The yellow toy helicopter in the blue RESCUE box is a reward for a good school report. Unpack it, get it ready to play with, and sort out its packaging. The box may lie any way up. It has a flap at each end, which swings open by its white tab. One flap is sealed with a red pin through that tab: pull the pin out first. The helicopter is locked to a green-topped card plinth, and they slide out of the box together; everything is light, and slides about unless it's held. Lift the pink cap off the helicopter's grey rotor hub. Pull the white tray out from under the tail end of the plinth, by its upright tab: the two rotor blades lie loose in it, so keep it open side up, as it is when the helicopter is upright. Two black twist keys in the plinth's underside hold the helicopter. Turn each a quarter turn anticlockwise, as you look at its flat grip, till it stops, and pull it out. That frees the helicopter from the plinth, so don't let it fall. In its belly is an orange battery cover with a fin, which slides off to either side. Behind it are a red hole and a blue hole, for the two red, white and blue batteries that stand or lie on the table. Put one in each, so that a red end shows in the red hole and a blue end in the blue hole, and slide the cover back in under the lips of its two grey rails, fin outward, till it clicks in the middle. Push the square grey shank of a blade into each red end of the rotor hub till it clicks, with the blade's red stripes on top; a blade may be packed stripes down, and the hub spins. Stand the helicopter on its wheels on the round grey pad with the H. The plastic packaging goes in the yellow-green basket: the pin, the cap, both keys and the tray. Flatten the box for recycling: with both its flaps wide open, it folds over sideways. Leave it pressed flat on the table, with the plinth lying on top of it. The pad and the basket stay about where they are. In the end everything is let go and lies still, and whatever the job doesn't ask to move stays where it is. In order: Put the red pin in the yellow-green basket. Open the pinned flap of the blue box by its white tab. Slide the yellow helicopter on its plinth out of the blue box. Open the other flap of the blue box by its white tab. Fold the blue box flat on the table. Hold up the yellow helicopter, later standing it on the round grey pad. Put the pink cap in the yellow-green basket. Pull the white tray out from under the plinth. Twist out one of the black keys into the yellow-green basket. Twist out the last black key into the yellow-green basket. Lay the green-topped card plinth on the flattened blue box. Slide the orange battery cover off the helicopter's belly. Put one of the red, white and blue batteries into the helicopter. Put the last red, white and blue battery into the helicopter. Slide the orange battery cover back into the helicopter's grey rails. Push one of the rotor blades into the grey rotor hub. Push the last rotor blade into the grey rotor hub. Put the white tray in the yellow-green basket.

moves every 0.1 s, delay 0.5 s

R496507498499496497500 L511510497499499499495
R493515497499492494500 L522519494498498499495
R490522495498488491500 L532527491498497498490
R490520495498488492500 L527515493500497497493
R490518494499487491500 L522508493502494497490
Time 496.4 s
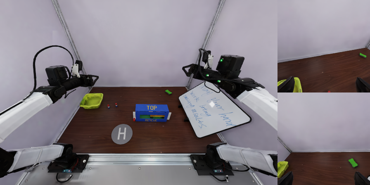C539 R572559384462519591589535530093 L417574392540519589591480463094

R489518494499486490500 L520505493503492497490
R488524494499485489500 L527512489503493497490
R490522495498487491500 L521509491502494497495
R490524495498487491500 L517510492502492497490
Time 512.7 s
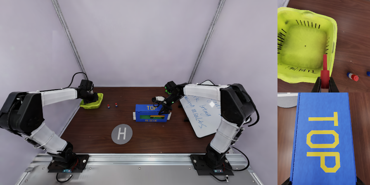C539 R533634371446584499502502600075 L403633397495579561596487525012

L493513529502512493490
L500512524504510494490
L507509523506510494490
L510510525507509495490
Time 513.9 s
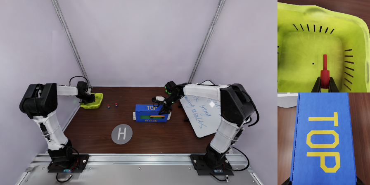C539 R533634371446584499502502600075 L390649409507585552597483515012

L509505515505506496490
L509503514505506496490
L509503512504506495490
L509504512504506495490
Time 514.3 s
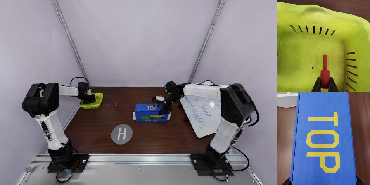C539 R533634371446584499502502600075 L390651411507585553597482515012

L509504511503506495490
L508503510503506496490
L506499508503504497490
L503493508504503498490
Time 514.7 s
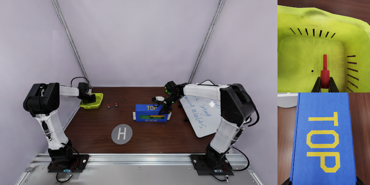C539 R533634371446584499502502600075 L390651412507584554597482515012

L501492507503501499490
L499494505
L498497502
L498501499
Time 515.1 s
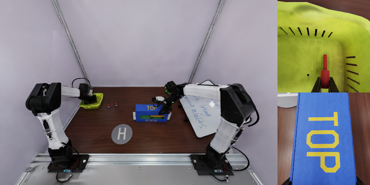C539 R533634371446584499502502600075 L392654413511584554597480511012

L499502497
L499503497
L499503497
L499502497
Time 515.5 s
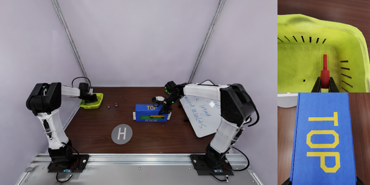C539 R533634371446584499502502600075 L393652416514581556597478508012

L499502497
L499503497
L499502497
L499502497
L499502497499499500523
L499502497499499500523
L499502498499500500521
L500502498
L500502498
L500502498
L500501499
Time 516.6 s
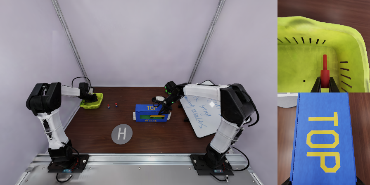C539 R533634371446584499502502600075 L393652416514581557597478508023

L499485493
L499468488
L511458483501506501500
L522449482504512502500
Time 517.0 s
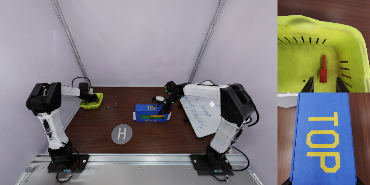C539 R533634371446584499502502600075 L393652415514582556597478508034

L534454483505518503500
L545466482504523503500
L546478483502523502500
L547481482502524501496
L546479481502524501500
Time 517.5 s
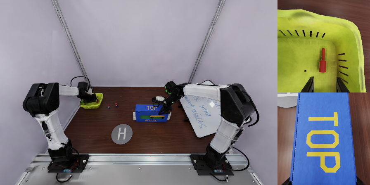C539 R533634371446584499502502600075 L393650412514583553597478509034

L543478483503522500500
L546475481504523500500
L546473481504524500500
L542474482505522500500
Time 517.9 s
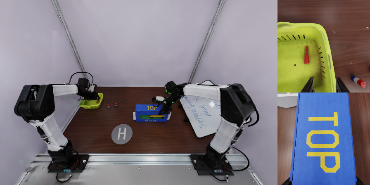C539 R533634371446584499502502600075 L403638408520582553598482491034

L544472481505524500500
L544469481505524499500
L541470483505523499500
L543468481506524498500
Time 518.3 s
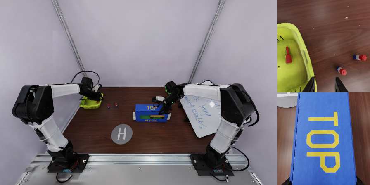C539 R533634371446584499502502600075 L413635404528583549595484473031

L544468479506525498500
L539470480505522498500
L541469478506524498500
L542470475505525498500
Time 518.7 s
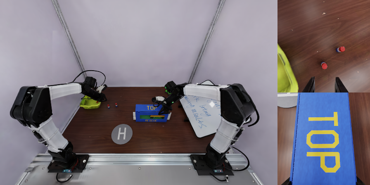C539 R533634371446584499502502600075 L424632398535583543588486455031

L537473477505522497500
L539473474505524497500
L540474471505526497500
L534475476505522497500
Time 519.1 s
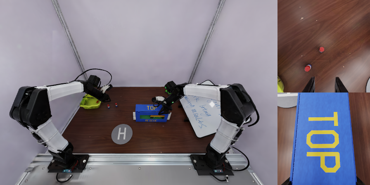C539 R533634371446584499502502600075 L434628394542583536578487438031

L538476474505525496500
L539479472505526496500
L532481476504522496500
L537484474504524496500
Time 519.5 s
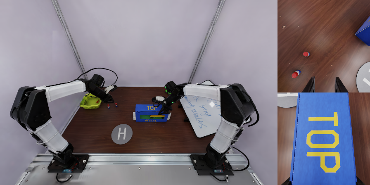C539 R533634371446584499502502600075 L443625389547583530567489426031

L539488473504526497500
L532490479503521497500
L537494478503524498500
L537499477502524498500
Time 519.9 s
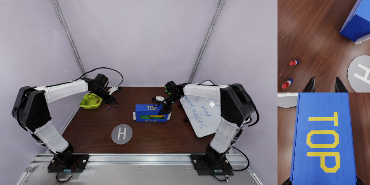C539 R533634371446584499502502600075 L453622382552583521548492413031

L532498481501521498500
L534500481501520498500
L530501484501517498500
L526500487501514497500
